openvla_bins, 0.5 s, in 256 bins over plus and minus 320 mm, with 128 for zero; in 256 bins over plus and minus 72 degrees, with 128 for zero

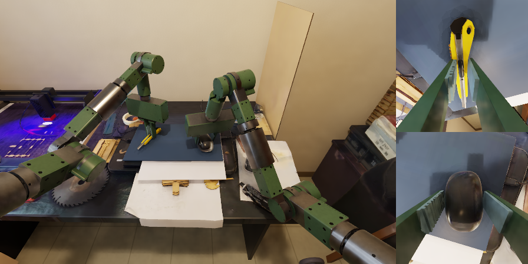R 24 25 713, -11 48 87, 96 -16 21, 57. L -187 5 759, 0 82 58, 91 24 -34, 16. Base. Head 0 40. Camera 559, 0 -77 -64

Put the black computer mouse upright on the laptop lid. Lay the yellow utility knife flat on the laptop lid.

128 129 130 128 128 128 124 129 129 129 128 128 128 0 128 128 128 128 128
